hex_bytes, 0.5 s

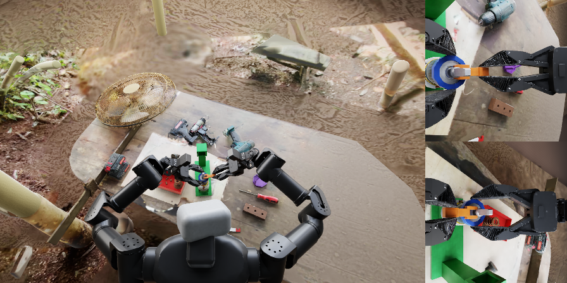R 32 1194 578, -76 64 -6, -7 1 100, 15. L -24 1212 574, 77 63 5, 6 2 -100, 54. Camera 1357, 2 83 55, 100 -2 0

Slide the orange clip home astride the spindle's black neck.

84E7FD858800800800FFF800800800800800800DC1
